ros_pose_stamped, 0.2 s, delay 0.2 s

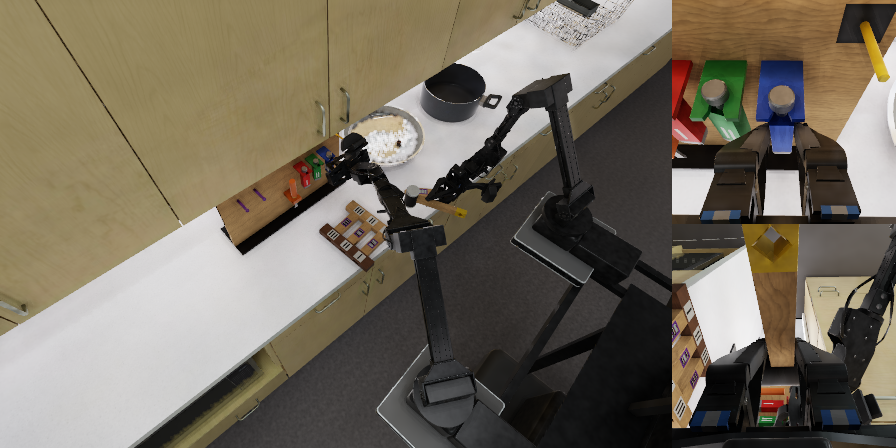R 313 -135 201, 13 99 -2, -1 2 100, 22. L 631 -63 177, 86 -9 -50, -11 -99 -2, 18. Camera 85 525 1132, 35 -39 -86, -75 -67 0
right_pose: {position: {x: 0.3125, y: -0.1349, z: 0.2011}, orientation: {x: 0.044, y: 0.713, z: 0.698, w: 0.051}}
right_gripper: {position: 0.0220}
left_pose: {position: {x: 0.6312, y: -0.0628, z: 0.1771}, orientation: {x: 0.864, y: -0.050, z: 0.501, w: 0.020}}
left_gripper: {position: 0.0179}

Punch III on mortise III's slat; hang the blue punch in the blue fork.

right_pose: {position: {x: 0.3126, y: -0.1349, z: 0.2011}, orientation: {x: 0.043, y: 0.713, z: 0.698, w: 0.051}}
right_gripper: {position: 0.0071}
left_pose: {position: {x: 0.6379, y: -0.0636, z: 0.1753}, orientation: {x: 0.864, y: -0.049, z: 0.501, w: 0.021}}
left_gripper: {position: 0.0043}
